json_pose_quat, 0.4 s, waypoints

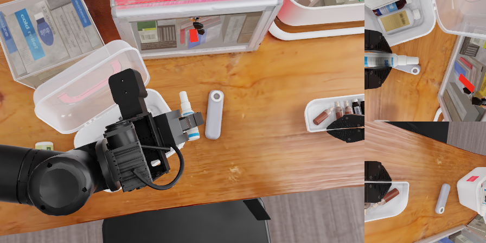R 278 -363 86, 13 65 -75, 98 0 17, 2. L 321 -29 152, 24 -36 -90, 11 -91 39, 25. Camera 197 -3 840, 18 -2 -98, -12 -99 0
{"right": {"position": [0.278, -0.363, 0.086], "rotation": [0.187, -0.640, -0.681, -0.304], "gripper": 0.002}, "left": {"position": [0.321, -0.029, 0.152], "rotation": [0.193, 0.972, 0.080, 0.110], "gripper": 0.025}}

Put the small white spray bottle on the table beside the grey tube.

{"right": {"position": [0.277, -0.364, 0.086], "rotation": [0.187, -0.639, -0.681, -0.304], "gripper": 0.000}, "left": {"position": [0.343, -0.135, 0.147], "rotation": [0.185, 0.977, -0.065, 0.090], "gripper": 0.010}}
